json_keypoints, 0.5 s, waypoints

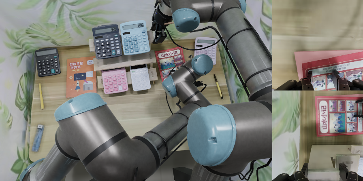R 695 -101 178, -1 22 -98, -100 -4 0, 64. L 563 -235 19, 31 1 -95, -3 100 0, 44. Camera 192 27 922, 31 -3 -95, -9 -100 0
{"right": {"points": [696.2, -126.9, 295.4, 737.1, -99.3, 178.1, 652.8, -102.3, 178.4]}, "left": {"points": [526.7, -236.2, 133.6, 562.3, -203.1, 19.4, 564.4, -266.6, 19.3]}}

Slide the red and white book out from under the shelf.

{"right": {"points": [696.2, -142.8, 278.0, 748.8, -108.5, 162.4, 641.3, -112.0, 162.5]}, "left": {"points": [526.0, -236.7, 154.0, 561.7, -203.7, 39.7, 563.8, -267.4, 39.8]}}
